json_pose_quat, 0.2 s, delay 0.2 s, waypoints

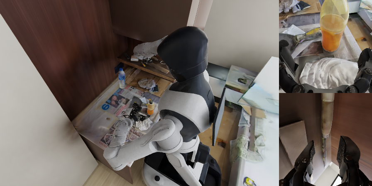R 446 -475 295, -6 -78 -63, -5 -63 78, 43. L 279 -50 83, -20 -96 -19, -98 21 -1, 117. Camera -55 583 1099, 34 -57 -74, -86 -52 0
{"right": {"position": [0.446, -0.475, 0.295], "rotation": [0.430, 0.902, -0.034, -0.015], "gripper": 0.043}, "left": {"position": [0.279, -0.050, 0.083], "rotation": [0.491, 0.482, -0.603, 0.403], "gripper": 0.117}}

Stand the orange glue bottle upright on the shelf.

{"right": {"rotation": [0.430, 0.902, -0.038, -0.014]}, "left": {"position": [0.270, -0.049, 0.083], "rotation": [0.497, 0.479, -0.602, 0.402], "gripper": 0.118}}
